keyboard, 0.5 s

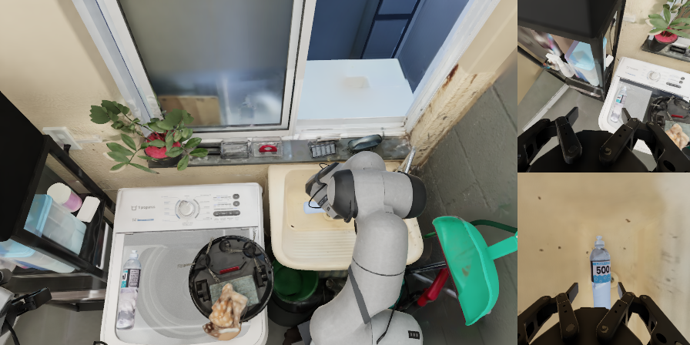R 359 1296 571, 8 97 21, 4 21 -98, 83. L -548 815 109, -16 89 43, 93 0 36, 88. Camera 1406, 0 88 48, 100 0 0

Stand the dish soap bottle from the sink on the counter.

R> d4 f59 w9 x1
